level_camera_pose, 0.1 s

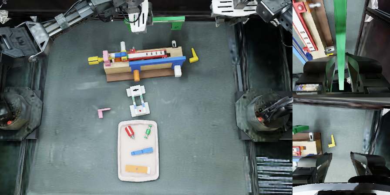R 269 759 452, -7 99 11, 99 6 9, 36. L 26 806 486, 32 94 14, -1 -15 99, 12. Camera 993, 1 97 25, 100 -1 0
R567690363493599511599506509036 L506701372532594514499485599012

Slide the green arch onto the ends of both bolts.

R567690363493599510599506509037 L506706374530595510493492599000
